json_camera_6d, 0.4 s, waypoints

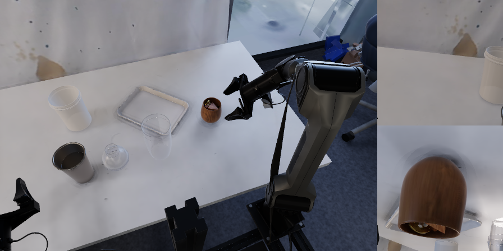R 137 -71 821, -65 37 66, -3 86 -51, 100. L -413 151 512, -46 -63 62, 88 -40 25, 100. Camera 718, 0 -59 -81
{"right": {"position": [0.137, -0.071, 0.821], "rotation": [0.757, 0.354, 0.549, -0.028, 0.857, -0.515], "gripper": 0.100}, "left": {"position": [-0.413, 0.151, 0.512], "rotation": [-0.088, -0.667, -0.740, 0.882, -0.397, 0.253], "gripper": 0.100}}

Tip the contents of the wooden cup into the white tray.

{"right": {"position": [0.139, -0.078, 0.834], "rotation": [0.703, 0.477, 0.528, -0.105, 0.803, -0.586], "gripper": 0.100}, "left": {"position": [-0.413, 0.151, 0.512], "rotation": [-0.088, -0.667, -0.740, 0.882, -0.397, 0.253], "gripper": 0.100}}
